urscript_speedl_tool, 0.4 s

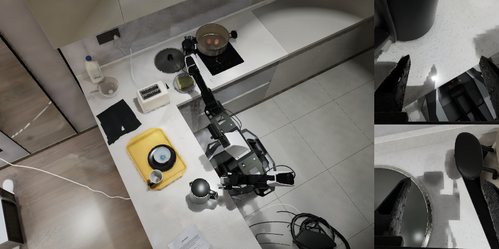R 3 1820 1644, -16 47 87, 98 0 18, 76. L 204 1850 522, -74 66 14, 0 -21 98, 73. Camera 1967, 0 89 45, 100 0 0

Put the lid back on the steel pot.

speedl(in_tool([-0.132, -0.222, -0.054, 0.05, 0.19, -0.01]), a=5) # right
rq_move(64) # right
speedl(in_tool([0.000, 0.000, 0.000, 0.00, 0.00, 0.00]), a=5) # left
rq_move(70) # left
